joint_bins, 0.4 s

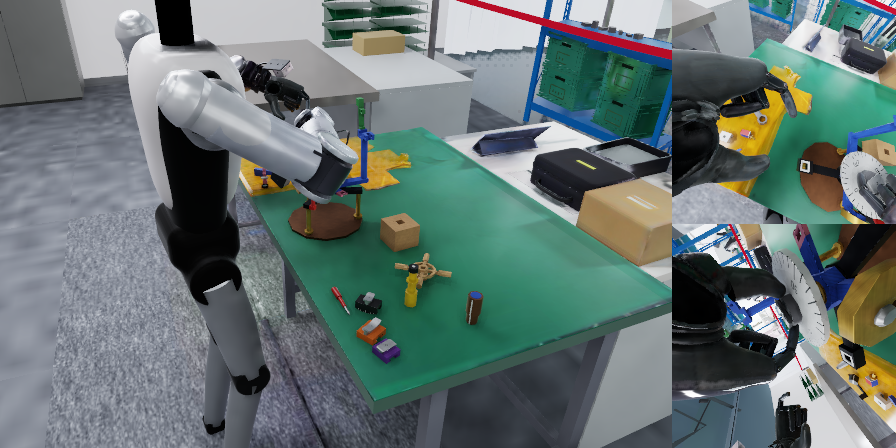R joints -59 -8 84 -86 79 30 -13, 391 29 168, 65 -3 -76, 6 100 1, 36, tips 73 131 68, 41 139 146, 26 99 68, 2 107 72, -20 113 68. L joints -15 26 0 -105 3 -48 26, 397 245 248, -1 -72 -70, -97 18 -18, 62, tips 59 -113 105, 3 -148 153, -8 -97 68, -29 -99 69, -49 -97 67. Camera -161 -1176 768, 38 77 -51, 90 -44 0

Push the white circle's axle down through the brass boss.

132 129 131 135 131 121 131 0 128 128 128 128 128 128 128 128 128 128 128 128 128 128 128 128 128 128 128 128 128 128 172 128 128 128 128 128 128 128 128 128 128 128 128 128 128 128
